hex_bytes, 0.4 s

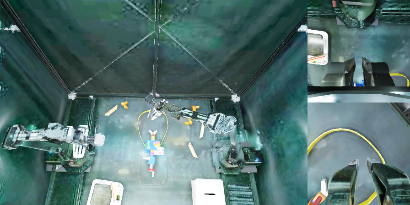R 24 1145 498, -30 91 28, 68 0 74, 9. L -315 955 230, 8 100 1, -1 -1 100, 10. Camera 1231, 2 90 44, 100 -2 0

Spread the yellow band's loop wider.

7E581E8D27DB818876D1B800800800800800800CFE
